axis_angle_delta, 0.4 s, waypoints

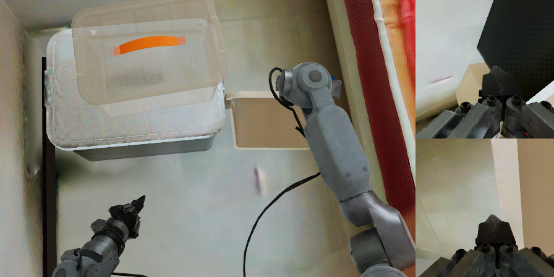R 606 -255 184, 37 0 -93, -91 22 -36, 0. L 342 142 206, 63 -39 -67, 78 32 54, 0. Camera 147 0 1337, 28 -3 -96, -11 -99 0

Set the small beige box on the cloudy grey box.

right position: -6.0 1.0 -0.3; rotation: 0.17 0.06 -0.98 3.5
left position: 1.0 -1.8 -1.0; rotation: -0.30 0.59 -0.75 3.0
